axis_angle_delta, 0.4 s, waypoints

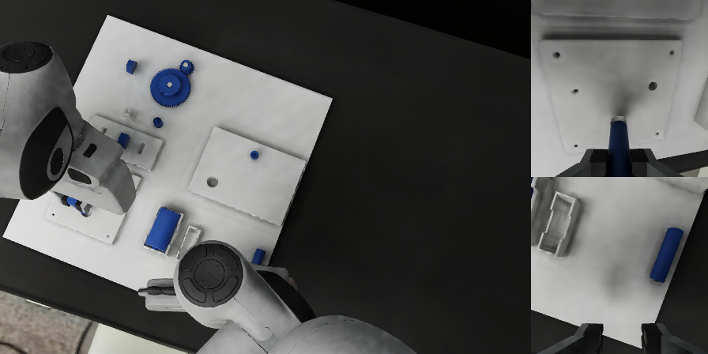R 304 15 52, -5 -1 -100, 26 -97 0, 27. L 381 262 61, -40 -13 -91, -8 -98 18, 15. Camera 268 -56 1109, 21 6 -98, 28 -96 0

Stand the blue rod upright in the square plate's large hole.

right position: 0.0 0.0 0.0; rotation: -0.47 -0.85 -0.24 0.1; gripper: 2.8
left position: -0.4 -0.3 -0.2; rotation: -0.97 -0.23 0.06 1.8; gripper: 0.0
